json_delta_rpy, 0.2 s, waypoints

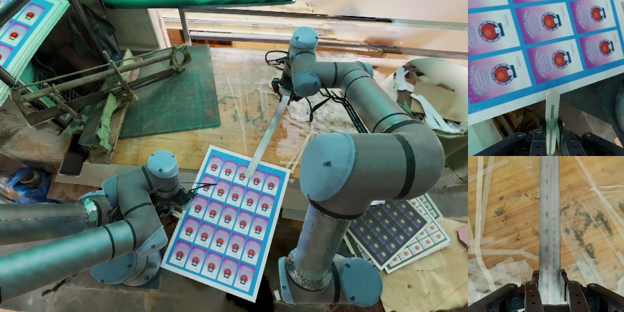R 634 -153 96, 0 0 -100, 38 93 0, 30. L 179 244 25, -22 11 -97, -83 50 24, 16. Camera 17 9 965, 38 2 -92, 8 -100 1

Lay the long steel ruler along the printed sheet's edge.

{"right": {"position": {"x": 46.1, "y": 20.8, "z": -9.3}, "rotation": {"roll": 0.0, "pitch": 0.2, "yaw": 25.0}, "grip": 0.00}, "left": {"position": {"x": 13.0, "y": -17.2, "z": 66.1}, "rotation": {"roll": -1.1, "pitch": -2.9, "yaw": -10.1}, "grip": 0.00}}
